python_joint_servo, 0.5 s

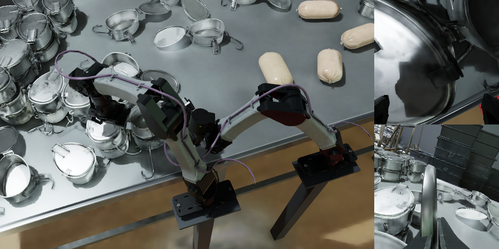R joints 70 133 77 66 54 -28, 316 253 231, 96 26 10, 22 -92 33, 3. L joints 37 114 98 -75 3 71, 306 446 165, 3 -5 -100, -55 -84 3, 79. Camera -392 412 1149, 52 -17 -83, -31 -95 0
right.servo_j([1.223, 2.314, 1.349, 1.145, 0.951, -0.482])
right.gripper.move(0.003)
left.servo_j([0.648, 1.986, 1.717, -1.308, 0.058, 1.231])
left.gripper.move(0.079)

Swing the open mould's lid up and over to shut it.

right.servo_j([1.260, 2.416, 1.512, 1.067, 0.894, -0.819])
right.gripper.move(0.000)
left.servo_j([0.753, 1.959, 1.841, -1.353, 0.116, 1.372])
left.gripper.move(0.089)
